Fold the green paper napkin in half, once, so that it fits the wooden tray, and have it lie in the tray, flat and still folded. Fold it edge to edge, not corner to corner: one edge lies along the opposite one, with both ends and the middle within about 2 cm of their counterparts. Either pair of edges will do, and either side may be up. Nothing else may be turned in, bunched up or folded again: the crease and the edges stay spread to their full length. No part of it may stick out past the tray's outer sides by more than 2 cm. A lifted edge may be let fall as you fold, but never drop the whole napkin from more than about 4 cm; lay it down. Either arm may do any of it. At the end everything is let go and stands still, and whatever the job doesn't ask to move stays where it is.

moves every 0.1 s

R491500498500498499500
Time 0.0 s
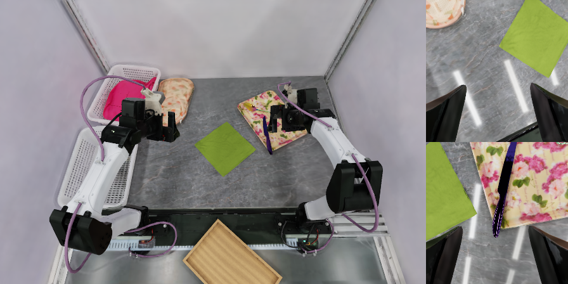C561 R560700382469578554595523522086 L453680368537567565593478470086

R483500496500497498500
R469501492501494497490
R459501490501492496490
R469501492501495497492
R469499494502495497490
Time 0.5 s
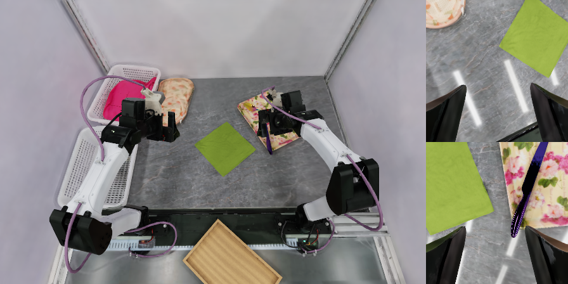C561 R547701378465579550593521532075 L453680368537567565593478470086

R469500495503496496491
R463501494503495496493
R456503493503493496490
R457505496503494496490
R458506499504495496493
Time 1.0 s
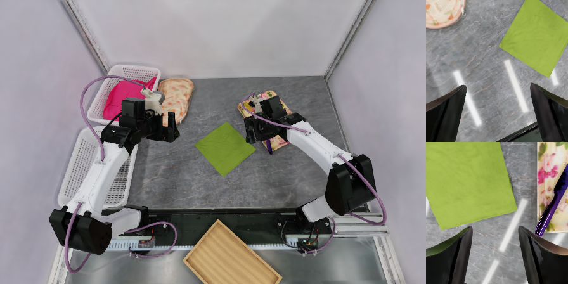C561 R534704372464582546590517540059 L453680368537567565593478470086

R456504500505494496490
R455501502507494497490
R454499504508494498493
R452497506509495499492
R450496507509495499493
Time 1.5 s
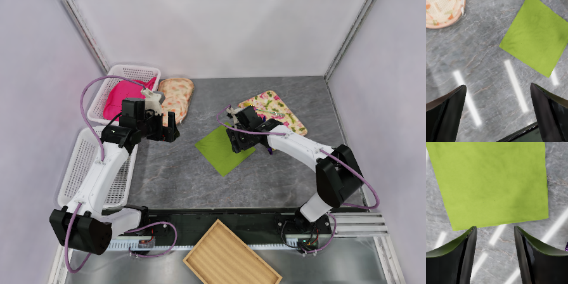C561 R518711365465585540585511552046 L453680368537567565593478470086

R450496507509495500494
R450498507508494500500
R452499507508494500500
R455499507508495500500
R465495509508497501500
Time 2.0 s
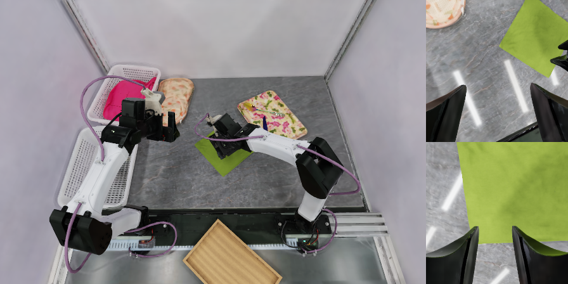C561 R503717362465586537579506561043 L453680368537567565593478470086

R470493509507498502500
R473492510507499502500
R472492510507499503500
R472493508507498503500
R475493507506498503500
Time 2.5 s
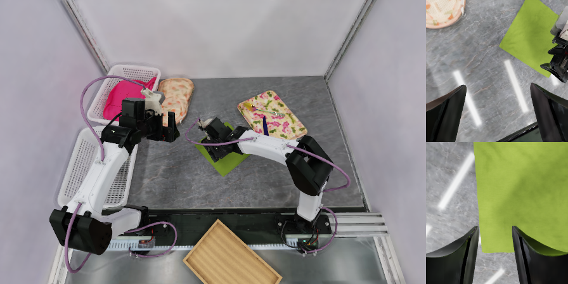C561 R497720360465586537577504564043 L453680368537567565593478470086

R478491509506499503500
R478490510506499503500
R479490510506499503500
R479490509506499503500
R480491508506499503500
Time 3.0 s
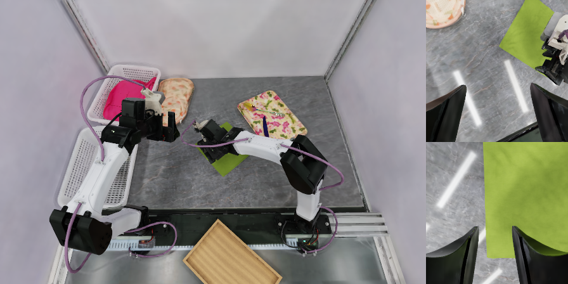C561 R493721360465587536576503565043 L453680368537567565593478470086

R482489509506500503500
R485488510506500503500
R486487510506501504500
R487487510506501504500
R488487510506501504500
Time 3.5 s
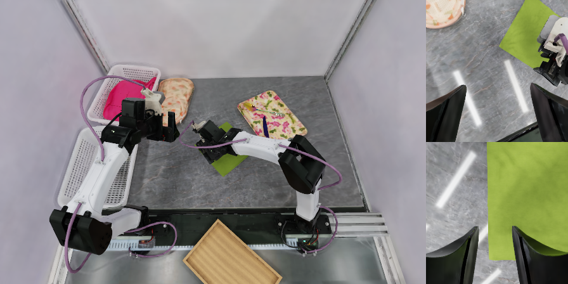C561 R492721360465586536575503566043 L453680368537567565593478470086

R488487510506501503500
R488488509505501503500
R488488509505501503500
R488488509505500503500
R488488508505500503500
R488488508505500503500
R488488508505500503500
R488488508505500503500
R489488509505500503500
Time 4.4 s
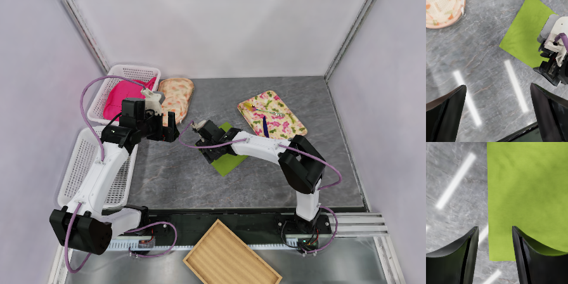C561 R491721360465586538575502566043 L453680368537567565593478470086

R490489508505500503500
R493493506503501502500
R496496504
R496497504
R497497503
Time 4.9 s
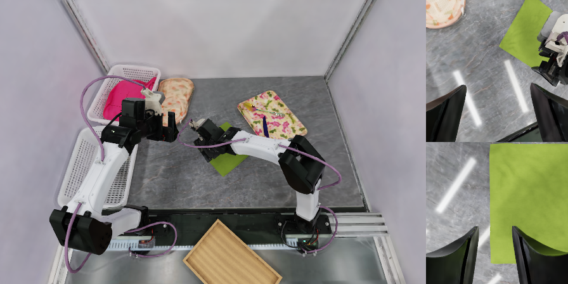C561 R490719362464584539575502566043 L453680368537567565593478470086

R497497503
R497497503
R497497503
R497497503
R497497503
R497497502
R498498501
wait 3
R501506497
R502512494
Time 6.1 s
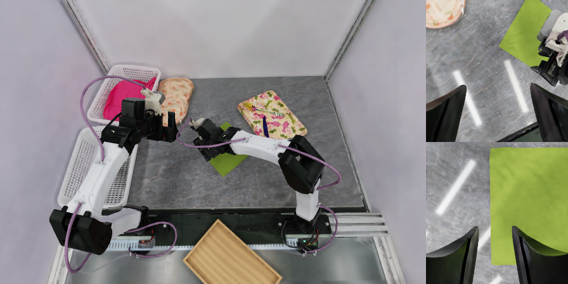C561 R489718362463583541576502565043 L453680368537567565593478470086

R504523490
R508534485
R510537485
R507534489
R504528494
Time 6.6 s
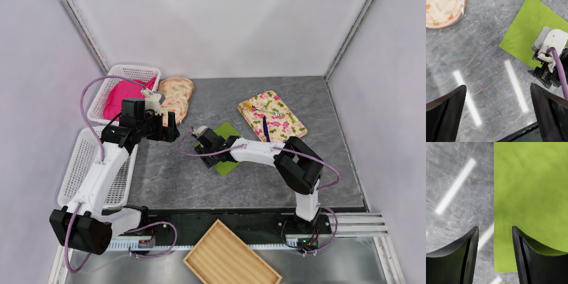C561 R490727358463584540575502566043 L453680368537567565593478470086

R504525496
R505520497
R505516497
R506513496
R507512495
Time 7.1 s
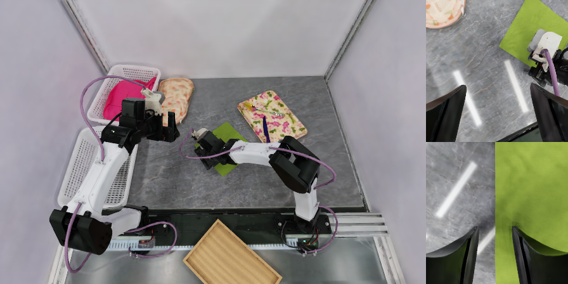C561 R489731359462582542576502565043 L453680368537567565593478470086

R509512494499501498460
R509512494499501498460
R509512494498500497470
R509511494498500497492
R509510494498500497492
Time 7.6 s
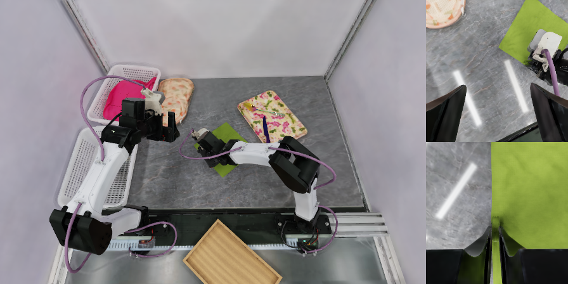C561 R489731359461582542576502565009 L453680368537567565593478470086

R509510494498500497492
R509505494498500497492
R509499493498500497492
R509488493498500497492
R508476493498500497492
R509460494496500500492
R508445496495500504492
R509439498492500510492
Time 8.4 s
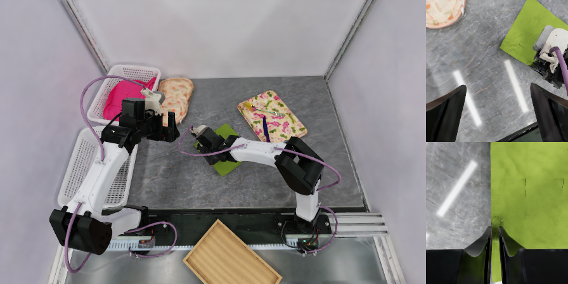C561 R488722359461582541576504565009 L453680368537567565593478470086

R512443498488499513492
R519456501484499514492
R521466500482498514492
R522473500481497516492
R521476499482496517492
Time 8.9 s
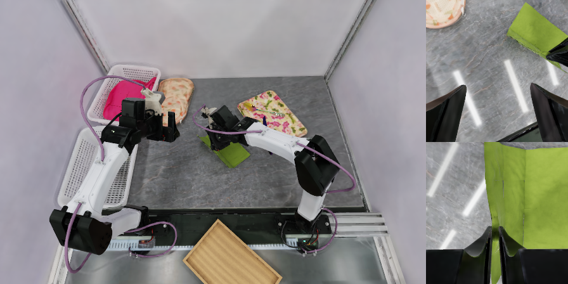C561 R494709365449580532576525560009 L453680368537567565593478470086

R515479496486495514492
R513481496489495513492
R510482495491494511492
R510484495492494511492
R511484497494494509492
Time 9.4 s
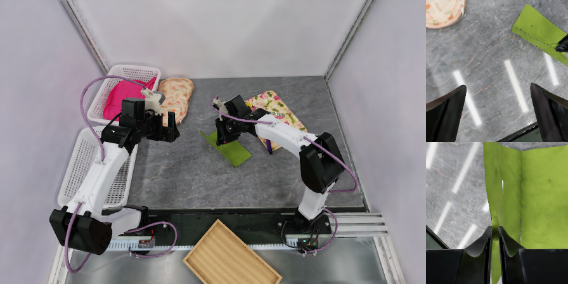C561 R499706368441577522573540555009 L453680368537567565593478470086

R511486498496495508492
R509487497497494507492
R507488496497494506492
R507489496497495505492
R508490497497495505492
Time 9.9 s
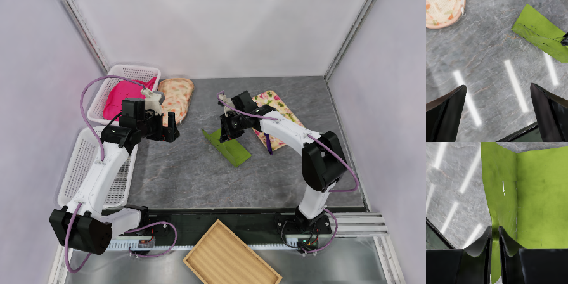C561 R502704371437575520571545554009 L453680368537567565593478470086

R507492496497495504492
R505494494497495504492
R503494493498495503492
R501495492498495503492
R502495492498496502492
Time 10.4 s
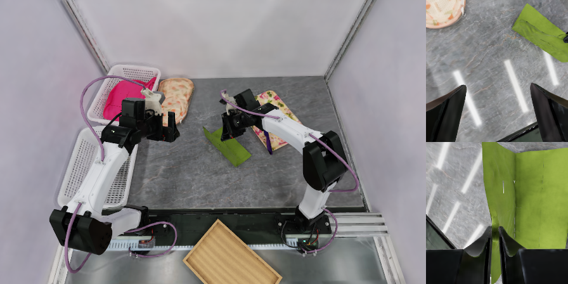C561 R503703371436574519570546554009 L453680368537567565593478470086

R502496492498496502492
R502496492498496502492
R502496493498496502492
R502496493498496502492
R502496493498496502492
R502496493498496502492
R502496493498496502492
R502496493498497502492
R502496495499498502492
R501496497
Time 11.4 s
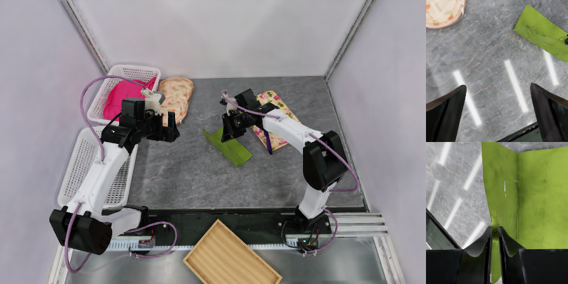C561 R504703370434574516568548555009 L453680368537567565593478470086

R500496498
R501496498
R501496498
R501496498
R501496498
R501496498
R501496499
R501497499
R501497499
hold
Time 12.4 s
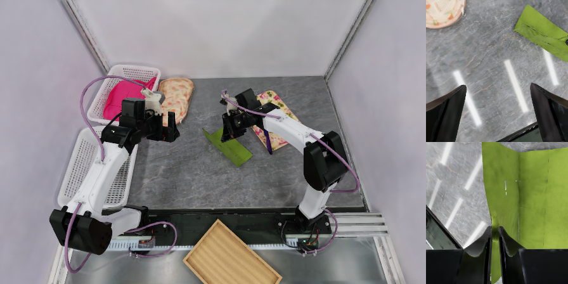C561 R504703370434573516567549556009 L453680368537567565593478470086

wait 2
R504503502498500502492
R507507505497500504492
R512514509494500507492
R514521510492499509492
R514528510490499511492
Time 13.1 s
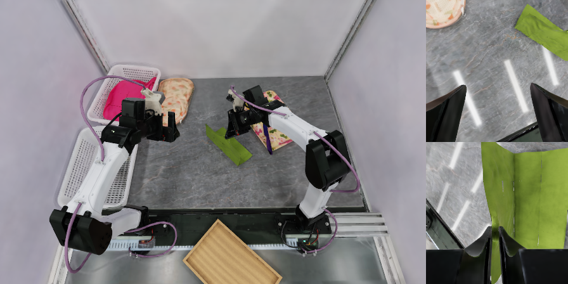C561 R507701373430570515565554553009 L453680368537567565593478470086

R513536510488498512492
R512539509487497512492
R511537509488497513492
R510536508491497511492
R509534507493497510492
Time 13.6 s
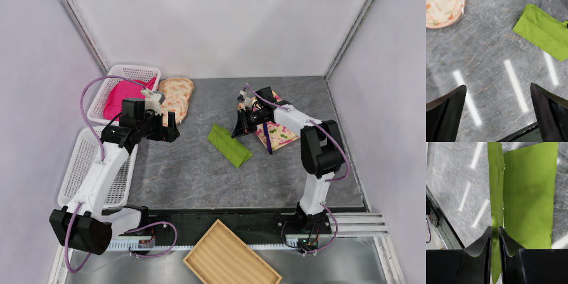C561 R515711379421561508558569544009 L453680368537567565593478470086

R509532507495496507492
R511532507496496505492
R513529509497497503492
R514524512499497502492
R513518513500498502492
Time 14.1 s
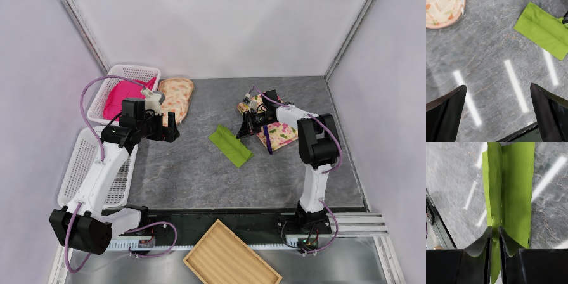C561 R521720384419558505554572543009 L453680368537567565593478470086

R512516511499498502492
R507515504497498501492
R502513499496498501492
R499511496496498501520
R498510495496498501520
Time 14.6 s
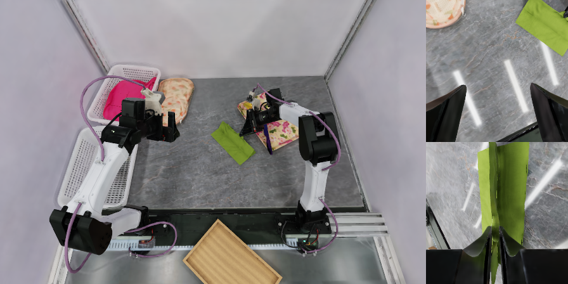C561 R524721387418557506554572544018 L453680368537567565593478470086

R498510496496498501519
R497510495496498501500
R498509496496499501500
R498510496496499501500
R498510496496499501500
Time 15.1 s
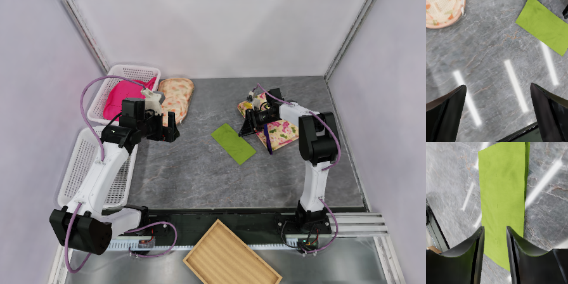C561 R524721387418557506554572545028 L453680368537567565593478470086

R502504499496498501500
R506499502497496501500
R509495502500491499500
R510495500502486498500
R509497493503481496500
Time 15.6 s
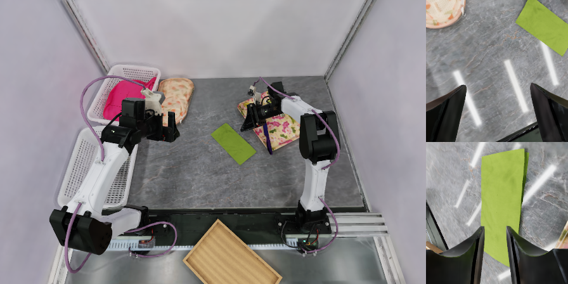C561 R526716391419558505551567553028 L453680368537567565593478470086

R508499487504477495500
R507500482504475494500
R508501479505474493500
R507502476505474492505
R507504475505474491505
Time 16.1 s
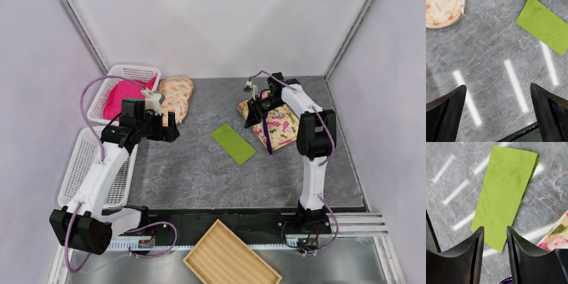C561 R529710391421561494539557573029 L453680368537567565593478470086

R505505473505474491505
R503506472505473490500
R503508471505474490500
R503508471506474489500
R503509471506474489500
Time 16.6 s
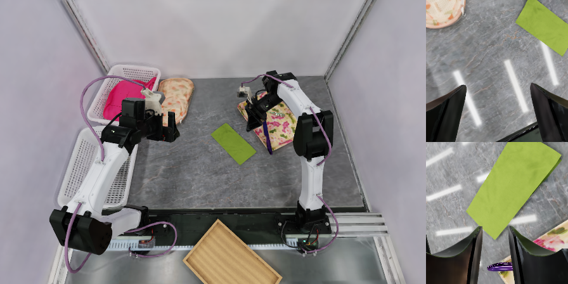C561 R530707385430569481516541590033 L453680368537567565593478470086

R503506472508474489500
R502503473509474490500
R502500473511474491500
R503499472511474491505
R504502470511474490500
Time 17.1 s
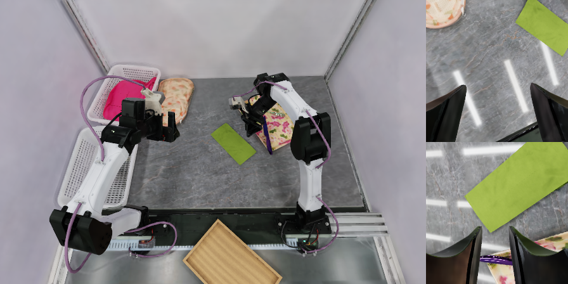C561 R529706379442578475491525596036 L453680368537567565593478470086

R505508470509474489500
R505513470509474489500
R505516473509475489500
R506518475510475489500
R505519480512475490500
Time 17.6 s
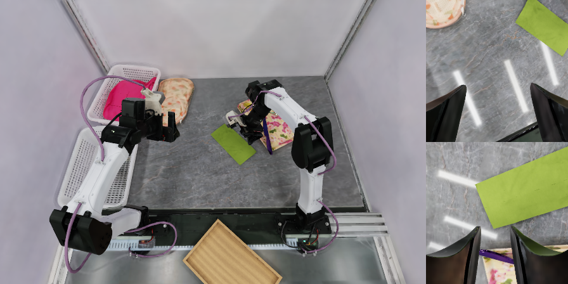C561 R528708370457585471465514593038 L453680368537567565593478470086

R505520484512476491500
R505518489509481492500
R505517492507484493500
R505517494506487493500
R506517492505488493500
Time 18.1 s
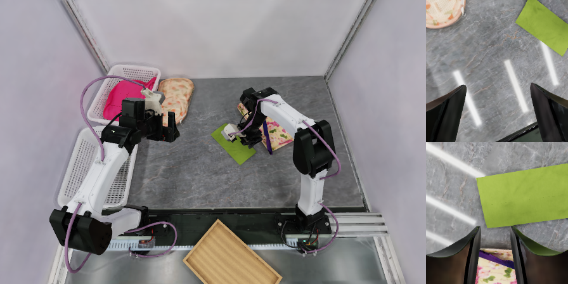C561 R529712368466590474447504585038 L453680368537567565593478470086

R505516491505489493500
R505515491504489494505
R505515492504489494505
R506514493503491494500
R506512493502494494500
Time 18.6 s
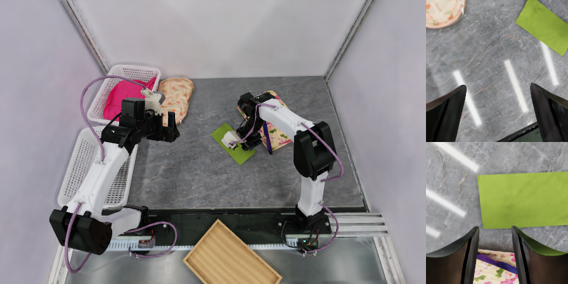C561 R529715367471593477438500578042 L453680368537567565593478470086

R505510493500496495500
R505508493499497495500
R505508492499498495500
R505508492498498495500
R505508491498499495500
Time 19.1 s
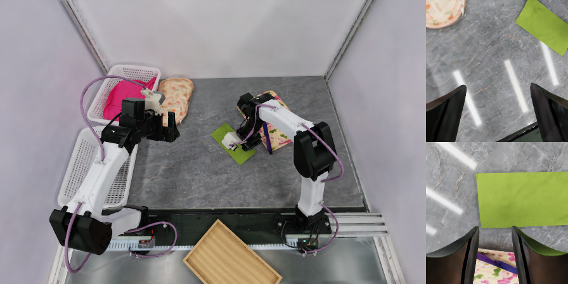C561 R529715368471593478437499577042 L453680368537567565593478470086

R505508491498499495500
R505507491498499495500
R505508491498499495500
R505507490497499495500
R505507490497499495500
R506507490497499495500
R506508490497499495500
R510514490497499495500
R514520489497499495500
R518530488497499495500
R521536489498499496500
R519537493499500496500
R517536496500500496500
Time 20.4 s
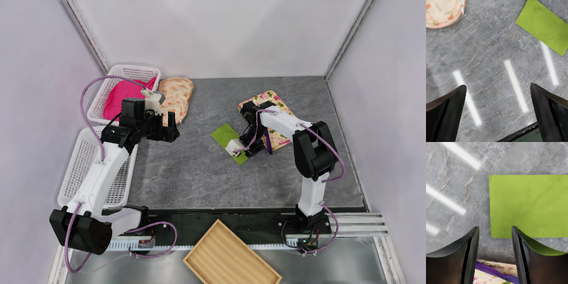C561 R533724365473593475436502577042 L453680368537567565593478470086

R512529498501499497500
R509527497500499497500
R508524496499499496500
R508523495498500496500
R508521493497500495500
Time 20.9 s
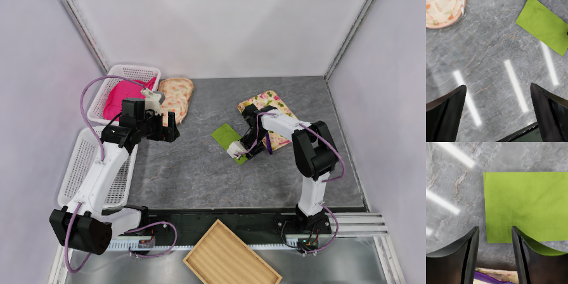C561 R533729366471593479435497576042 L453680368537567565593478470086

R509521491496500495500
R510519490495500494460
R510518489495500494460
R511518488494500494471
R511518488494500494493
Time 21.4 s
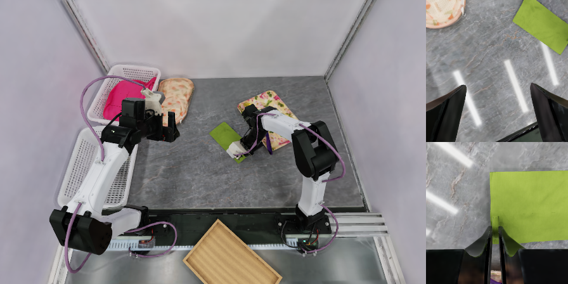C561 R533729367471594480435496576008 L453680368537567565593478470086

R511518488494500494493
R511518488494500494493
R511513488494500494493
R510506489494500494493
R507495492496500496493
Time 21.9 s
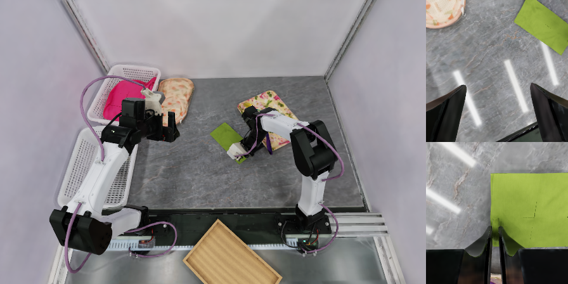C561 R534731366472594479435498576008 L453680368537567565593478470086

R506487493496500496493
R505480494496500496493
R503473496497501497493
R501470499
R501470498
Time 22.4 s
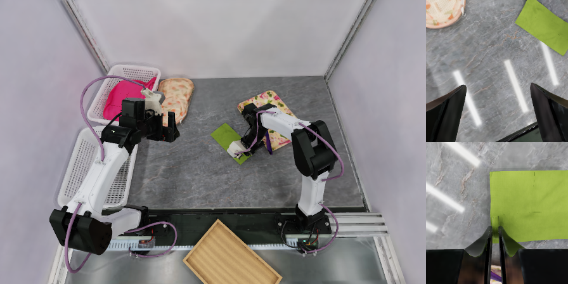C561 R534727365474594476435502576008 L453680368537567565593478470086

R501471498
R501474498
R502479497
R502483497
R502485497
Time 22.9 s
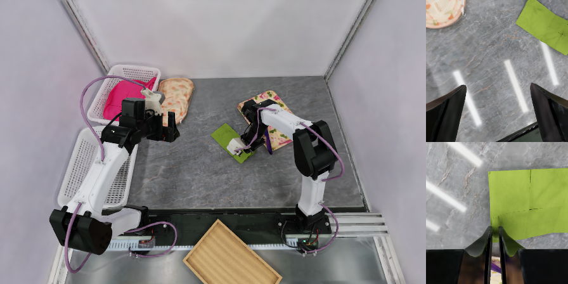C561 R534723366475594475435503576008 L453680368537567565593478470086

R501486498
R500486499
R500486499
R500486500
R500486500
R501486500
R501486500
R501486500
R500486500
R500486500
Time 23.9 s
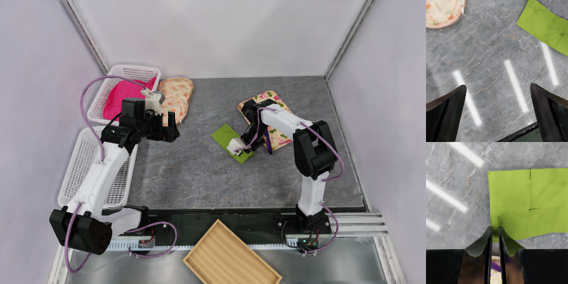C561 R534722365475593474435504576008 L453680368537567565593478470086

R500487500
R501490499
R501492499
R501493500
R501494500
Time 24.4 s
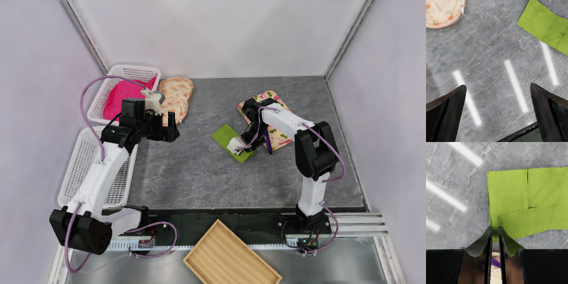C561 R534721365475594475435503576008 L453680368537567565593478470086

R500495500
R500495500
R500495500
R500495501
R500495501
R500496501
R501496500
R501497500
R501497500
R500497500
R500497500
R500497500
R500497500
R500497500
R500497500
R500498500
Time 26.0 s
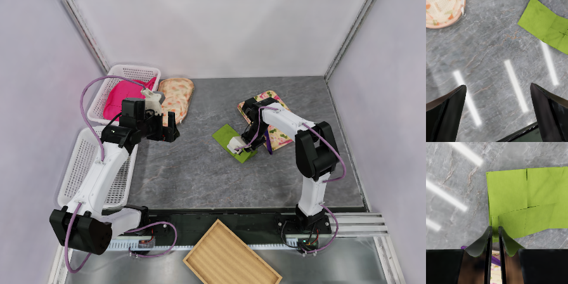C561 R535720365475594475436503577008 L453680368537567565593478470086

R500498501
hold
hold
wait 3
R501507499
R502514497
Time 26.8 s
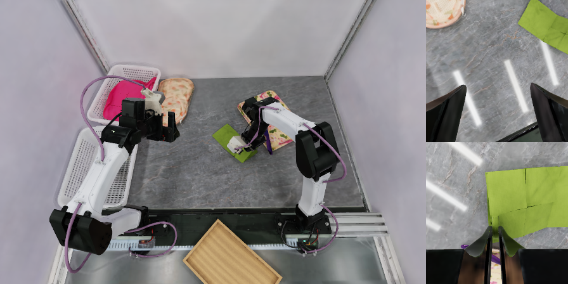C561 R535719366475594476436503577008 L453680368537567565593478470086

R503521497
R503526496
R502527497
R501523498
R500521499
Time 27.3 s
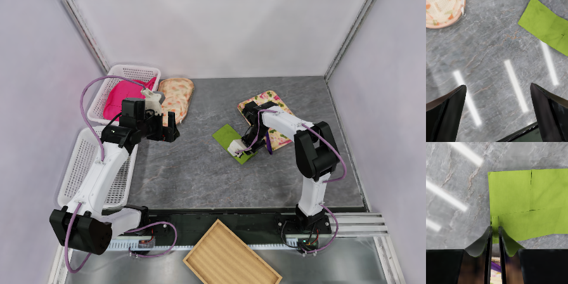C561 R535724365475594476436503577008 L453680368537567565593478470086

R500521499
R500521498
R501521497
R502519497499499499535
R502517497499499499535
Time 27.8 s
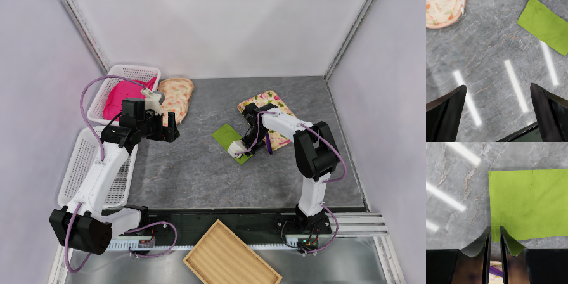C561 R535726365475594478436501577026 L453680368537567565593478470086

R502516497498499499531
R502516495
R502515495
R502515495
R502515495
R502518495
R502521495
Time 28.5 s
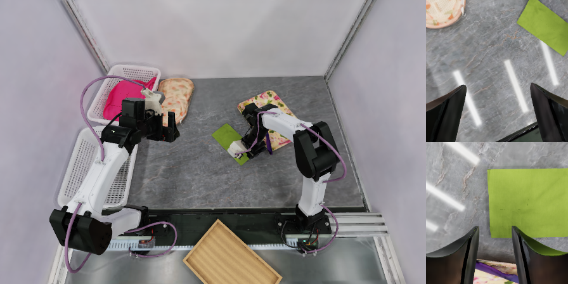C561 R535727365475594478436501577042 L453680368537567565593478470086

R502520495
R501516496
R501512497
R501511497
R501511497
R501511497
R501511496
R501511497
R501511496
R501511497
R501511496
R501511497
R501511497
R502511497
R502511497
R502515496
R501519496
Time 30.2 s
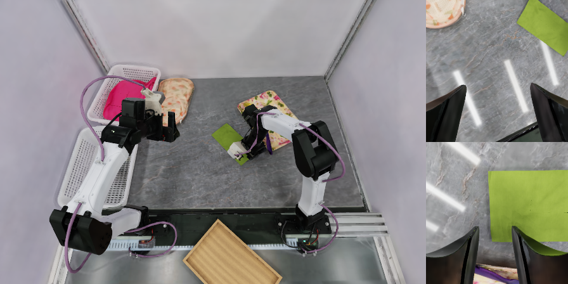C561 R535729365475594477436501577042 L453680368537567565593478470086

R501521495
R501522496
R501520496
R502518497
R502516497
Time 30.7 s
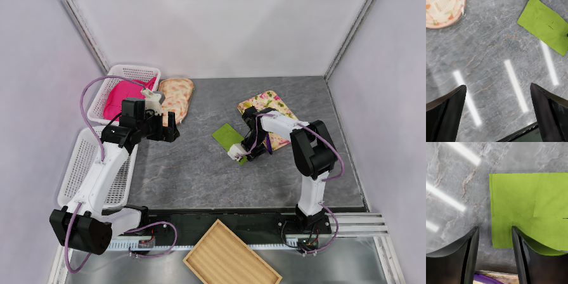C561 R535731365475594477436502577042 L453680368537567565593478470086

R502515497
R501515496498499499460
R501515495498499499460
R503515494497499499470
R504514493497499499492
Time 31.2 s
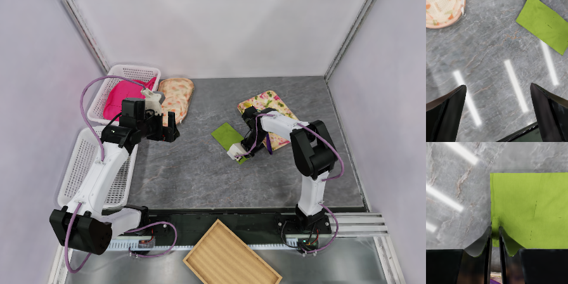C561 R535732366474594479436500577009 L453680368537567565593478470086

R504514493497499499492
R503514492497499499492
R503509492497499499492
R503503493497499499492
R503496493496499499492
R502489493496499499492
R502481494497499499492
R500475496
R499472499
